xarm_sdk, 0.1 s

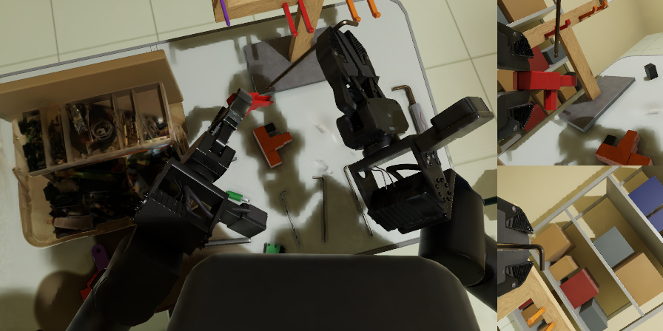R 421 -165 302, 100 9 0, 7 -81 -59, 7. L 408 -11 176, 76 -50 -41, -9 55 -83, 24. Camera 156 24 780, 23 -5 -97, -23 -97 0
right.set_servo_cartesian([421.0, -164.6, 302.0, -90.3, -54.0, -84.6])
right.set_gripper_position(71)
left.set_servo_cartesian([408.2, -11.1, 176.1, -116.6, 22.1, -134.2])
left.set_gripper_position(245)

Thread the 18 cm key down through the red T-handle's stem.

right.set_servo_cartesian([420.9, -164.3, 301.7, -90.3, -54.0, -84.6])
right.set_gripper_position(0)
left.set_servo_cartesian([409.7, -18.0, 177.2, -116.6, 22.8, -134.7])
left.set_gripper_position(0)
